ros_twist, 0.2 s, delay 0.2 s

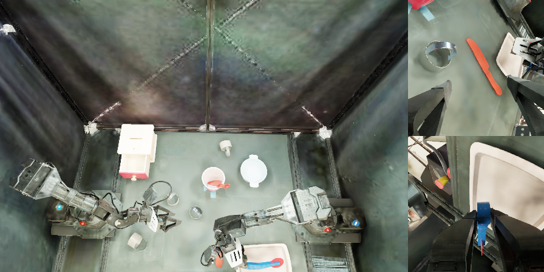R -185 -154 87, -51 -47 -72, 77 12 -62, 12. L -30 117 148, 13 -88 -46, -56 -45 70, 61. Camera -220 5 1233, 45 1 -89, 2 -100 0

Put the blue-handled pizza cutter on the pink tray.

right_twist: {linear: {x: -0.003, y: -0.011, z: -0.089}, angular: {x: -0.05, y: -0.01, z: 0.00}}
right_gripper: {position: 0.000}
left_twist: {linear: {x: 0.000, y: 0.000, z: 0.000}, angular: {x: 0.00, y: 0.00, z: 0.00}}
left_gripper: {position: 0.061}
